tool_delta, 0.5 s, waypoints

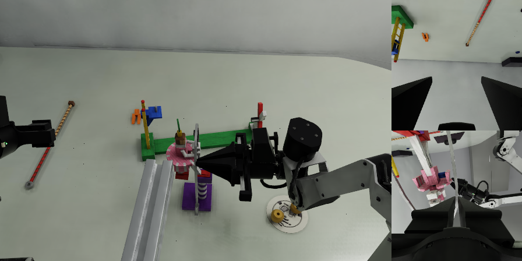R 12 496 359, -100 2 5, -6 -15 -99, 4. L -330 449 409, -4 58 81, -100 1 -5, 75. Camera 708, 0 75 67, 100 0 0

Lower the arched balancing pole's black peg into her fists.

R500501501500500499496 L500500500500500500501
